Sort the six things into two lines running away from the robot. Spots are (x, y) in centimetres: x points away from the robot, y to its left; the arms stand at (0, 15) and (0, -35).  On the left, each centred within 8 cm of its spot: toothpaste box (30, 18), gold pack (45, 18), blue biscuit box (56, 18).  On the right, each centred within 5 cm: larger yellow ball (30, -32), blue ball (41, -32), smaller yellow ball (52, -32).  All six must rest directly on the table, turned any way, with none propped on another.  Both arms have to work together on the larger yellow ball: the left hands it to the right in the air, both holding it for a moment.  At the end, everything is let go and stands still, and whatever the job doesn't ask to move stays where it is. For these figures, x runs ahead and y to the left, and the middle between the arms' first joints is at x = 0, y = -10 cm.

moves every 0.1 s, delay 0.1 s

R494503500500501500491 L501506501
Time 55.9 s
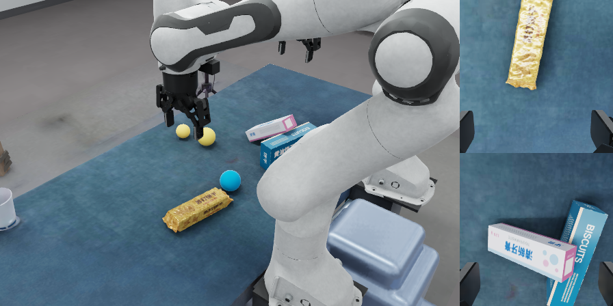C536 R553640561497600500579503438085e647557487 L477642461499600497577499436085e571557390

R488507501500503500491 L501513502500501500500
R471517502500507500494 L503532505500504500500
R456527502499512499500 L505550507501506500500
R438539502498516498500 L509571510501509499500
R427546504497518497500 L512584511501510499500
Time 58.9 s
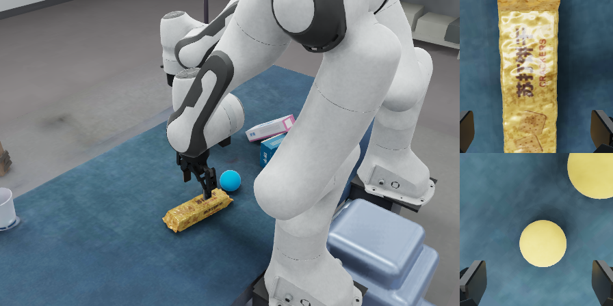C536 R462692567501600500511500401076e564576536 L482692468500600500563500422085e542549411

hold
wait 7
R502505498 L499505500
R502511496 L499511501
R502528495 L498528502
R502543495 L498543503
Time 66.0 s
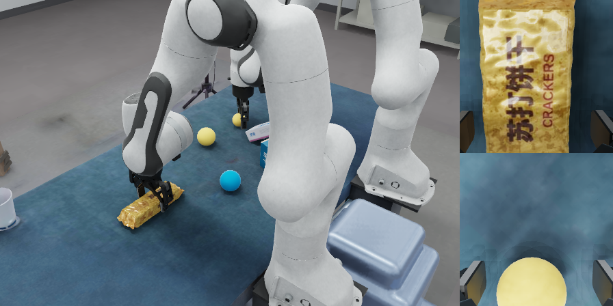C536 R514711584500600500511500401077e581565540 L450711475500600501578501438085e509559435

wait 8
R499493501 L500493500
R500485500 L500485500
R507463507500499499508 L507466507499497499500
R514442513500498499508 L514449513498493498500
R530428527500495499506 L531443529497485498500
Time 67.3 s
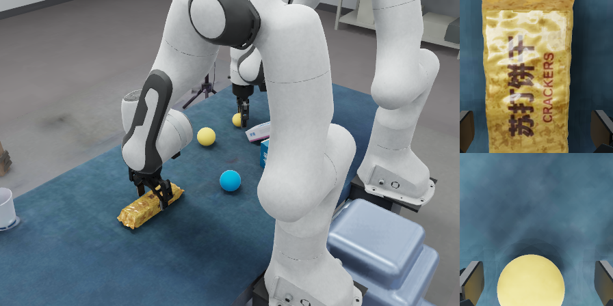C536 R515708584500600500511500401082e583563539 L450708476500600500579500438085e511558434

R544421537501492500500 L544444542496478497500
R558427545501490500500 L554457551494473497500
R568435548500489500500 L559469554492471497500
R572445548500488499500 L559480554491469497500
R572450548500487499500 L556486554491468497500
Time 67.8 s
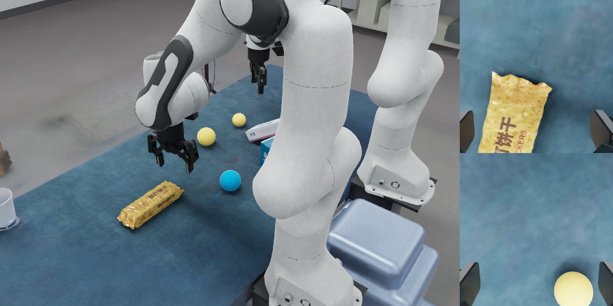C536 R530683601500600500521500402085e598554531 L468691493505600497592494462085e525552430

R563457542500488500500 L554489554490467498500
R555461538499489500500 L553490556490467498500
R538469527499492500500 L553492558490467498500
R524476520499494499500 L553493560490467498500
R511485510499496499500 L553494561489467498500
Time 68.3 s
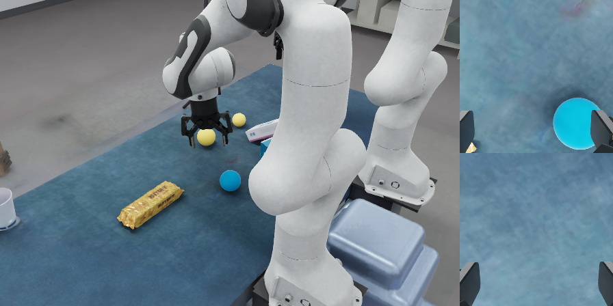C536 R553669618499600501533501406085e608551527 L491686513510599490599490500085e528553435

R503491503499497499500 L553494561489467498500
R500495500 L552494562488467499500
R500496500 L552494563488467499500
R500495500 L552495564487468500500
R500495500 L553495564487468500500
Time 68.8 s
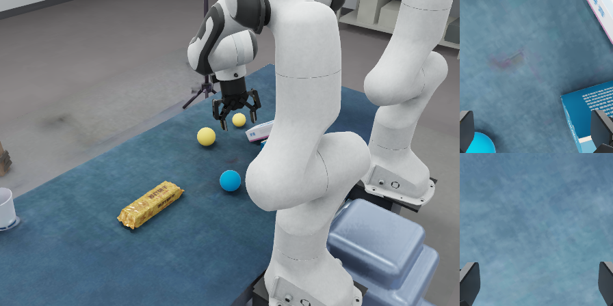C536 R555667619500600501536501407085e609551527 L513683534516597484592491538085e529557446

R500496500 L548496559487470500500
R500497501 L542497555488473500500
R500498500 L529499542490479500500
L517500532492484500500
L506501520494489500500
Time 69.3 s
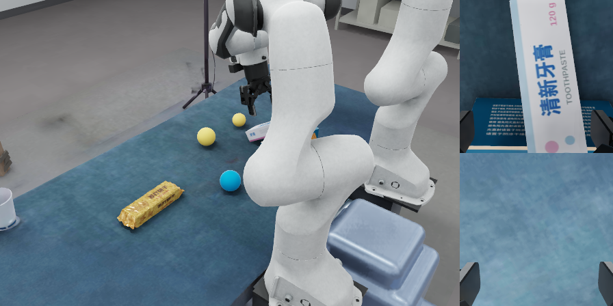C536 R554666619500600500536500407085e609551527 L532680553522595479576497565085e529565459

L499500511495492500500
L496500506496495500500
L496499504497496500500
L496499503497496500500
L496499502497496500500
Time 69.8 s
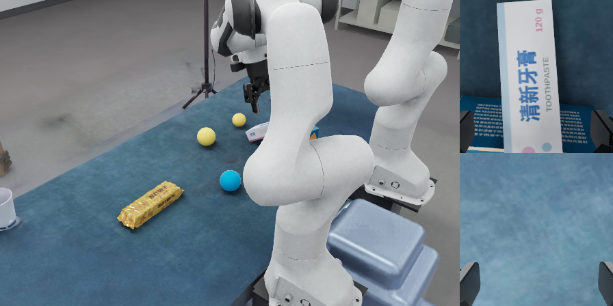C536 R554666619500600500536500407085e609551527 L534681556523595478572498569085e529568463

L496500502498497500500
L496500502
L497501501
hold
hold
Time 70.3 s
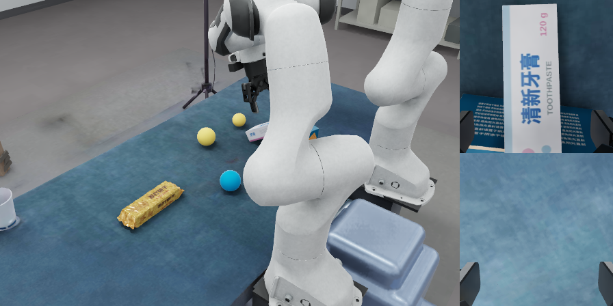C536 R554666619500600500536500407085e609551527 L532681557524594477570500571085e528569464

hold
hold
hold
hold
hold
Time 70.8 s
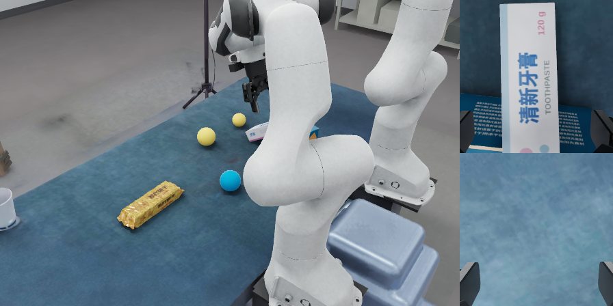C536 R554666619500600500536500407085e609551527 L533681557524594476570500571085e528569464

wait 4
L501505497
L503511495500499501500
L507527491
L511541488
L512549489
L512551490
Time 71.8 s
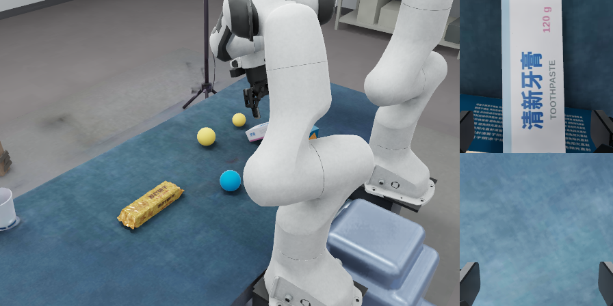C536 R554666619500600500536500407085e609551527 L534686554524594475570501571085e528569464

L510541493
L507531496
L504517500503499502500
L502509502503499502500
L501504502503499502460
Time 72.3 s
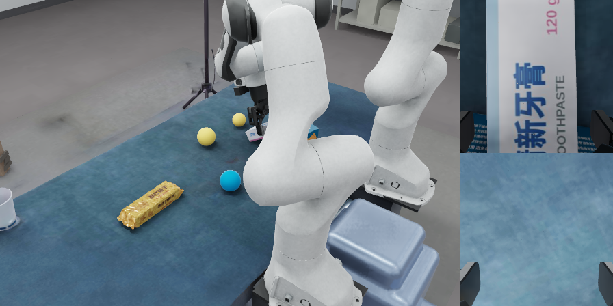C536 R555666619500600500536500407085e609551527 L537699551525594475570501572085e527572468

L501503502502499502460
L501503501502500502460
L501503501502500501460
L500503500502500501460
L499502499501500501460
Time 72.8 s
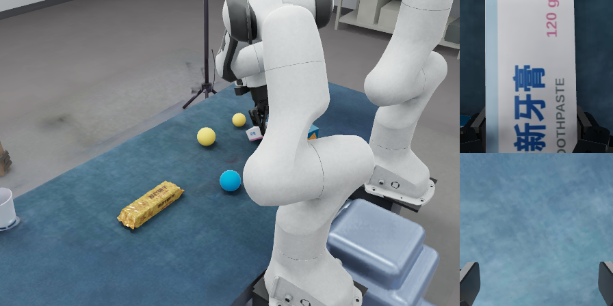C536 R555666619500600500536500407085e609551527 L538699552524594476570500572053e528572468

L499502499501500501460
L499502499500500501460
L499502499500499500460
L499502499
L499501499
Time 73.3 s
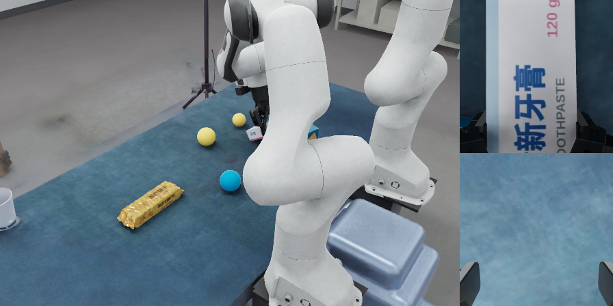C536 R555666619500600500536500407085e609551527 L538699552523594477570500572050e528572467

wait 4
L499494499
L499486499
L495468492502503499490
L492451484503507498490
L482445465508515497490
L472445448511521495490
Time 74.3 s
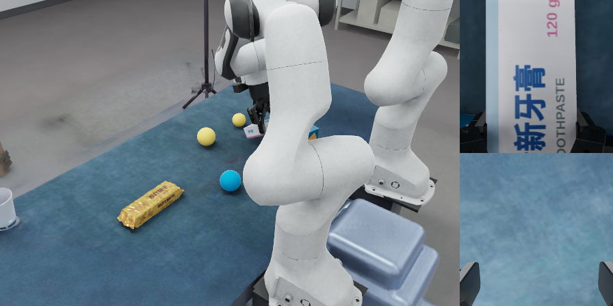C536 R555666619500600500536500407085e609551527 L535695551522595479571499571050e529569464

L464457432513526495490
L460470425515528495490
L461481423516530496490
L463487423517530497490
L464489425517531498490
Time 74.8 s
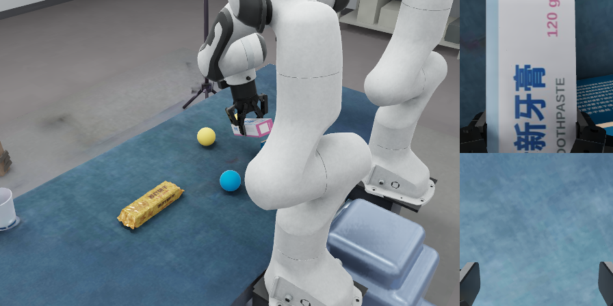C536 R555666619500600500536500407085e609551527 L519685529522597487588486545050e531556443

L464489428518531499490
L463488430518531500490
L463487432518531501490
L463487433518531501490
L463487434518532502490
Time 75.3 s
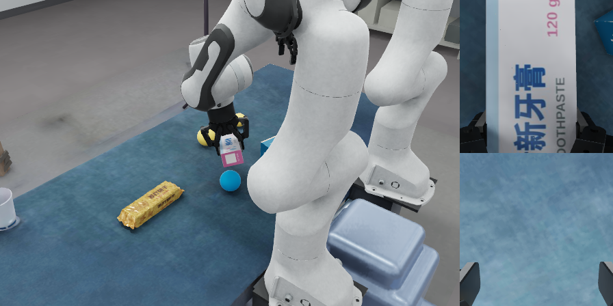C536 R555666619500600500536500407085e609551527 L503686501521598498598480509050e536550423

L462488435518532503490
L461488437518532504490
L461491438517531505490
L460493439517532506490
L460505441516531507490
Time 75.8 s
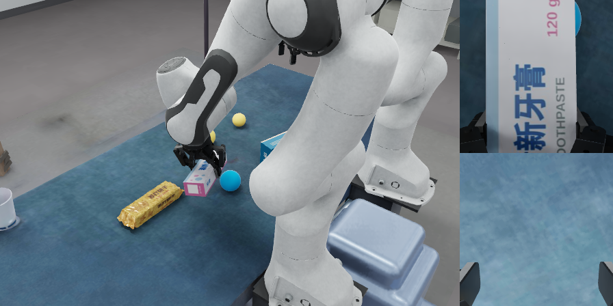C536 R555666619500600500536500407085e609551527 L487686475520597511594484470050e540549408

L460516443515530508490
L467531455511525507490
L473543466508521506490
L481546483504515504490
L486546494501511503490
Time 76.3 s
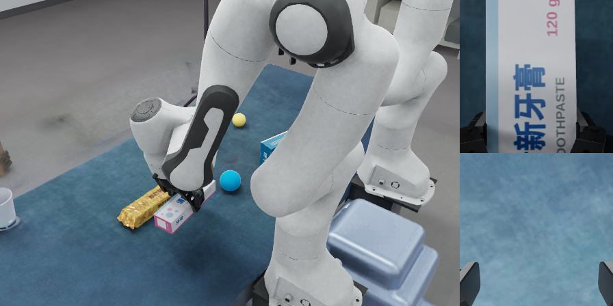C536 R555666619500600500536500407085e609551527 L476695455517596523583499444050e536549405

L488538502499509502490
L487530507498507501490
L485520510499506501490
L484514512500505501490
L485509513501505501490
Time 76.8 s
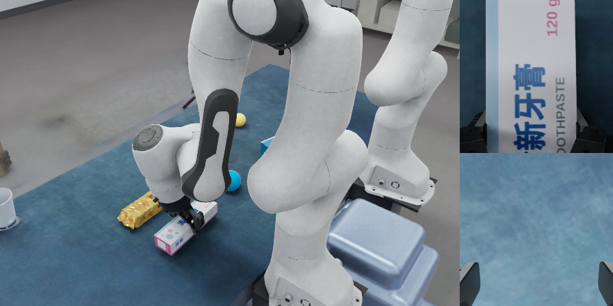C536 R555666619500600500536500407085e609551527 L476708451517596521580499440050e524551421

L487506514502504501490
L489503514502504501490
L490501515502504501490
L493499514502504501535
L495498513502504501535
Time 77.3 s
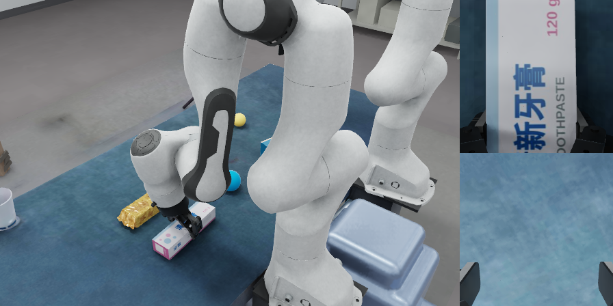C536 R555666619500600500536500407085e609551527 L475711450517596521580499440050e521552425

L495498514502504501535
L495498514502504501528
L495498514502504501519
L495498514502504501511
L495498514502504501500
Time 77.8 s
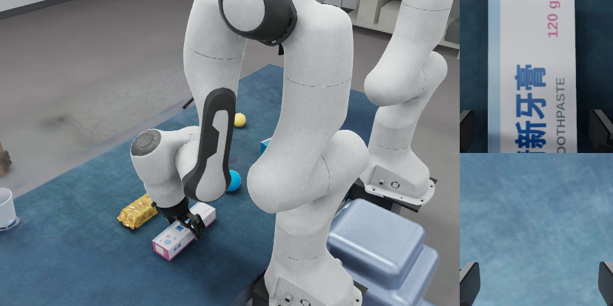C536 R555666619500600500536500407085e609551527 L475711450517596520580499440084e521552426

L495498512502503501500
L495499509502502501500
L496500505
L498501501
hold
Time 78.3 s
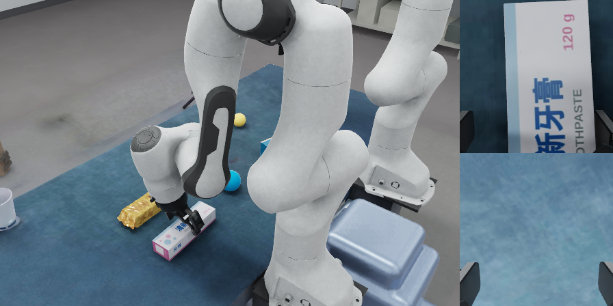C536 R555666619500600500536500407085e609551527 L474710454516596522578501438085e521553426

hold
hold
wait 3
L500491499
L498484497
L502466500500501500500
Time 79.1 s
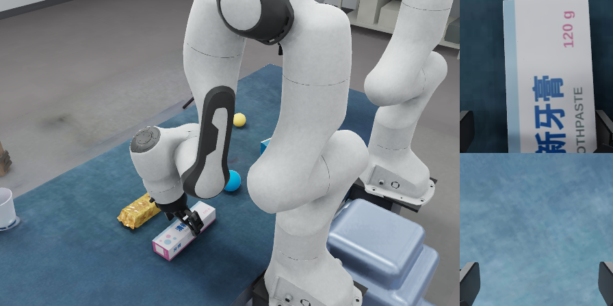C536 R555666619500600500536500407085e609551527 L474710453516596521578501437085e522552426

L507450505
L527444525501501502500
L546443542501501505500
L564454557500503506500
L573466562498504507500
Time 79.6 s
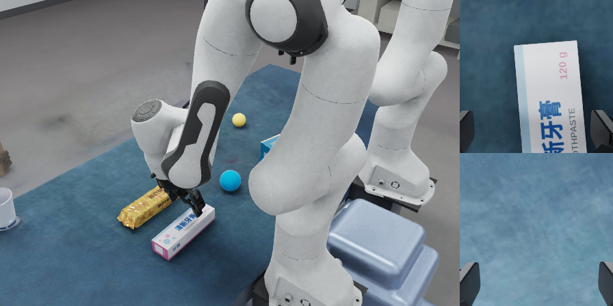C536 R555666619500600500536500407085e609551527 L478697461517597518575499434085e532549411

L574477562497504507500
L572484561496504507500
L569487561496504507500
L566488563496504507500
L562488566497504507500
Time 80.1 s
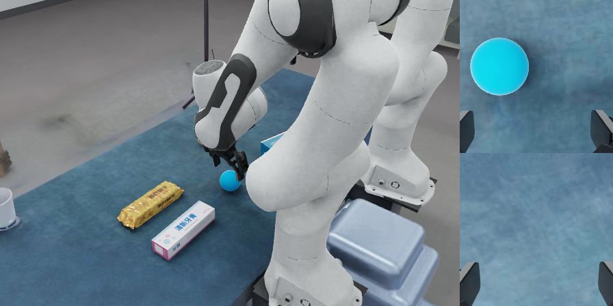C536 R555666619500600500536500407085e609551527 L505689486512599512569500428085e543549407

L561489569496504507500
L560491570495504507500
L560493570494504506500
L560494571494504505500
L560494572494504505500
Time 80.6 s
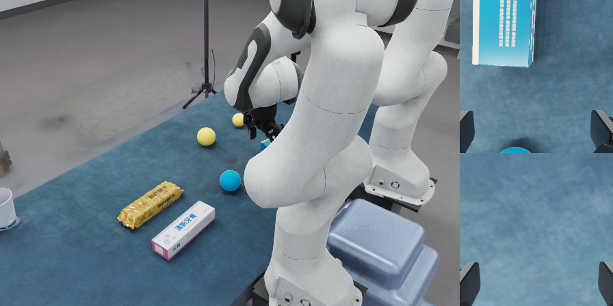C536 R555666619500600500536500407085e609551527 L530683510505600507563502422085e545549417

L554495566494503504500
L548496561495503504500
L534499546496501503500
L522500534497500503500
L510502520498499503500
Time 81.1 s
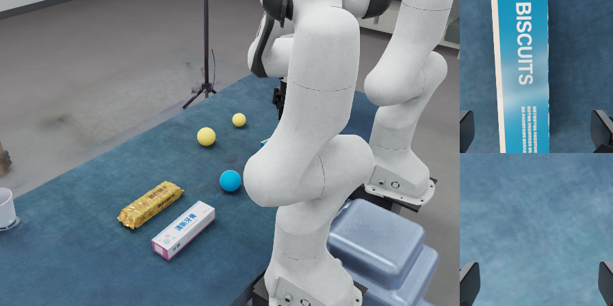C536 R555666619500600500536500407085e609551527 L550681531502600501557500418085e542551433

L502501511499499503500
L498500505499499503500
L497499502500499503500
L497498502500499503500
L497498501500499503500
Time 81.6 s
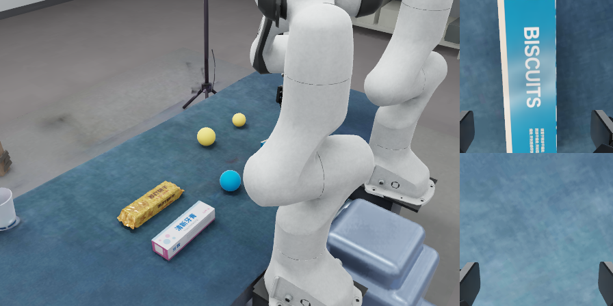C536 R555666619500600500536500407085e609551527 L552682535502600500557498418085e541553438

L498498501500499503500
L499498501
hold
hold
hold
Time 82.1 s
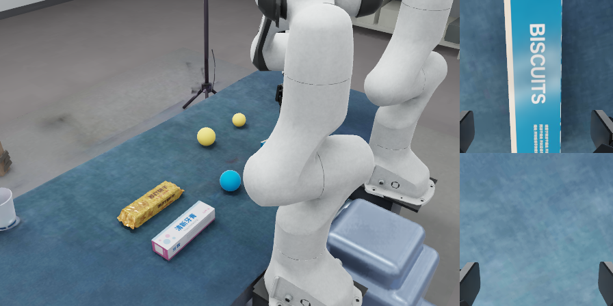C536 R555666619500600500536500407085e609551527 L552681535500600500558500418085e541553438

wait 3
L498506498
L497512497
L496529496500499500500
L495545497
L497553499
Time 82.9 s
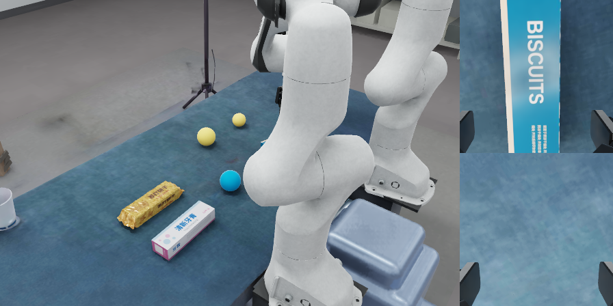C536 R555666619500600500536500407085e609551527 L551684535499600499558500419085e540554440

L499555501
L501544502502499498500
L502532503502500498500
L502518504503500498500
L501508505503500499500
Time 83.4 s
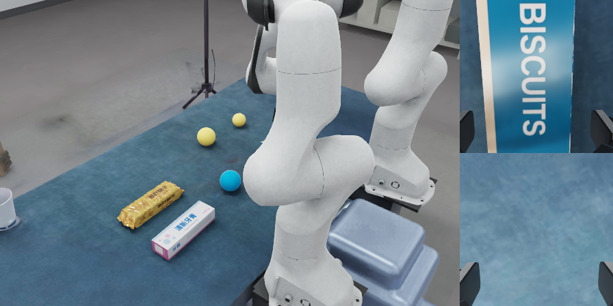C536 R555666619500600500536500407085e609551527 L551700533499600497558498419085e537558450

L501502506503500499460
L500500505503500500460
L500500505503500500460
L500501504503499499460
L500501503503499499460
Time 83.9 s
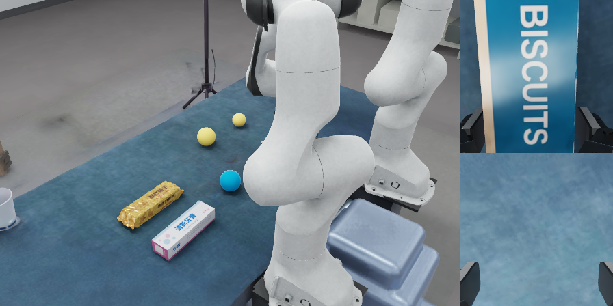C536 R555666619500600500536500407085e609551527 L551701534499600498558499419059e536559452

L500501501502500499460
L500502499501500500460
L500502499501500500460
L500502499501500499460
L500502499501500499460
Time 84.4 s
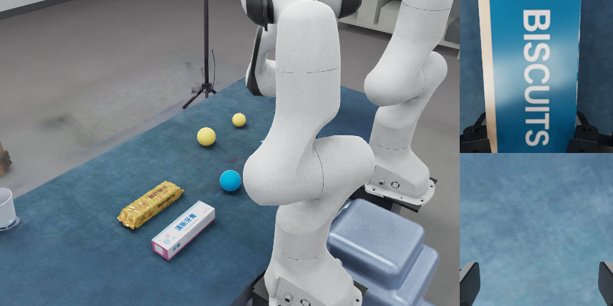C536 R555666619500600500536500407085e609551527 L551701535499600499558500419043e536559451

L500502499
L500502499
L500502499
L500502499
L500502499
L500494499
L500486499
L495463498
L489440496
R497501493 L466427487500499500490
R494503486 L445421478500498501490
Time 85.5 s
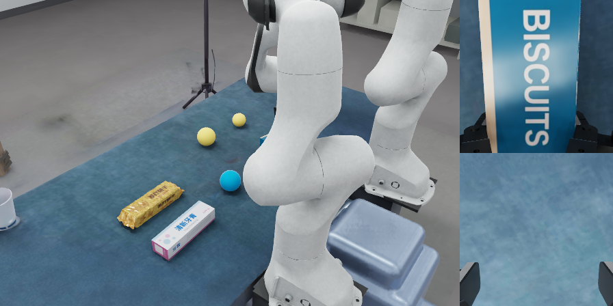C536 R555666619500600500536500407085e609551527 L549695536501600500560500420043e537557447

R485507465500498500500 L424438468499497501490
R478509446500497500500 L412457460499496500490
R471511424500496501500 L408479455498496499490
R467510411501495501500 L409494454498496499490
R466510404501495501500 L412501456498496498490
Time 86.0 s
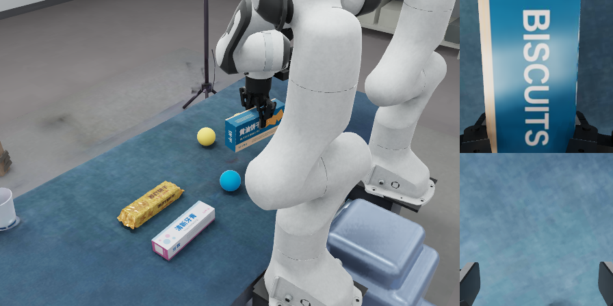C536 R547671605501600499539499408085e609550523 L519677528498600501565502424043e538551430

R467509402501495501500 L415502460499496498490
R469510403501495502500 L415501464500496498490
R469510405500496502500 L414501467500497499490
R469511406500496502500 L413502470501497499490
R469512407500497502500 L411503473501497499490
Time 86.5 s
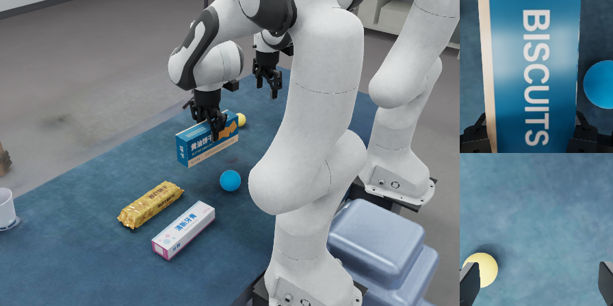C536 R532677570502600500547499412085e611549512 L484679513499600499571500430043e532551428

R468513408499496502500 L408504476500497499490
R467513409499496502500 L406506477500498500490
R466514410499496502500 L406510478500498500490
R465516410498497501500 L406514479500498499490
R464518410498497501500 L416521482500498499490
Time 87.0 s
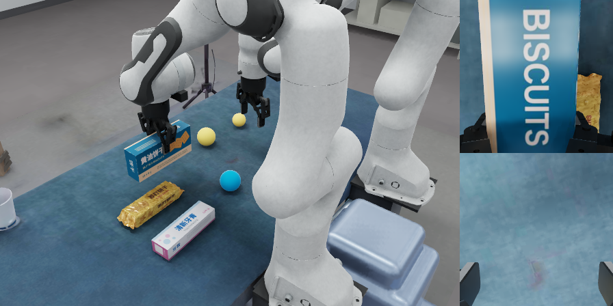C536 R519682535500600502554502416085e609549507 L450682501499600500576501435043e521554432

R462520410497497500500 L425528486500499499490
R462518419497497499500 L446533493
R463517428497497499500 L463536500501501498490
R469514447498498499500 L480532505
R475512463 L490526508
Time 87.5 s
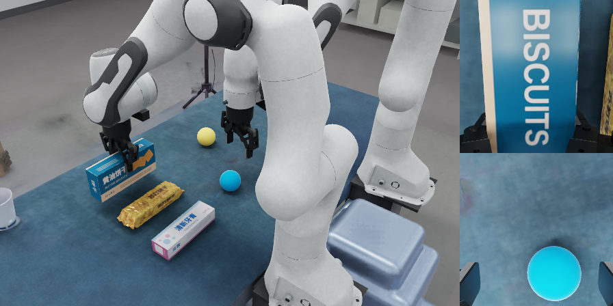C536 R509687504499600502559502419085e600551507 L427693493498600497579500438043e507561439

R483508481 L495517508502501498490
R488505491 L497510508503501499490
R492503497 L497505507503501499490
R494501498 L498502507503501499490
R495501499 L499500507503501499490
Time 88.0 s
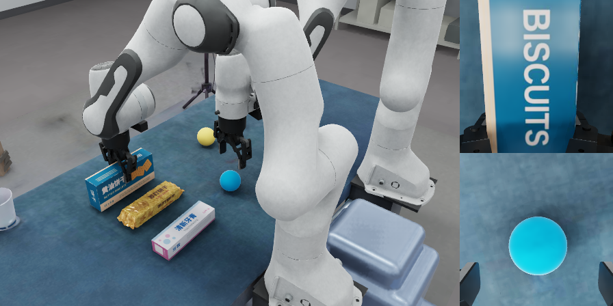C536 R505690497499600501559501419085e594552510 L426700493498600497579499438043e502565442

R495501499 L499500506503501498490
R496501499 L501500505503501498540
R498501499 L503500503503501498540
L503500503502501498540
L503500503502501498535
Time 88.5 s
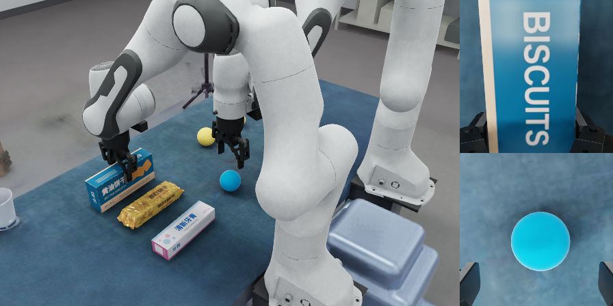C536 R503690497499600500559501419085e593553510 L425700494498600497579500438054e502565442

L503500503502501498527
R502499501 L503500503502501498518
R501499501 L503500503502501498509
R501499501 L503500503502501499500
L502500502
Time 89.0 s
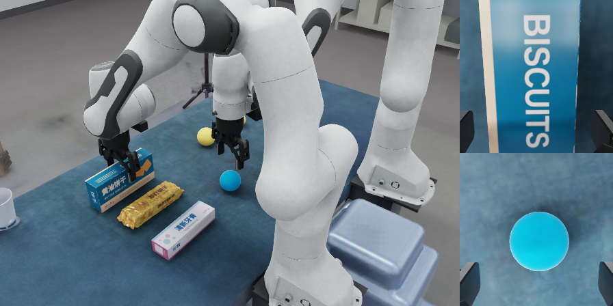C536 R503690497500600500559500419085e592553510 L426700494499600498578500438085e502565442

hold
hold
hold
hold
hold
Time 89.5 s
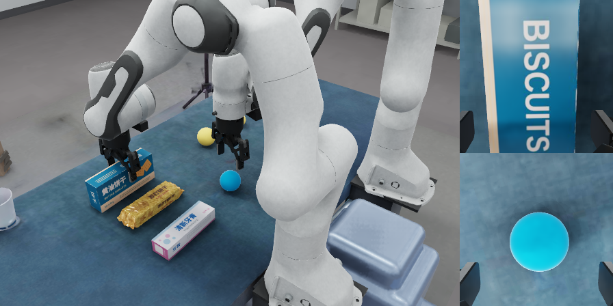C536 R503690497500600500559500419085e592553510 L426700494499600499578500437085e502565442

hold
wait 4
R500505500 L501491499
R500512500 L501483500
R500529500 L501459500
R500545499 L502438499
